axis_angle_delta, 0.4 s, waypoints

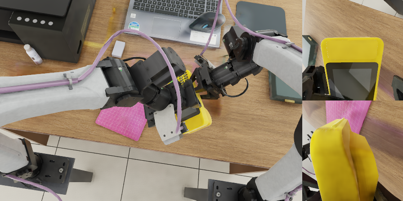R 261 -101 115, -32 69 -65, 4 -68 -73, 38. L 187 -79 159, 2 -67 -74, -34 69 -64, 90. Camera -3 8 714, 35 -1 -94, 14 -99 6

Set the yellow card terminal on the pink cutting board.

right position: 0.0 0.0 0.0; rotation: -0.94 -0.29 0.16 0.1; gripper: 0.0
left position: 0.7 -0.7 0.0; rotation: -0.34 -0.58 0.74 2.2
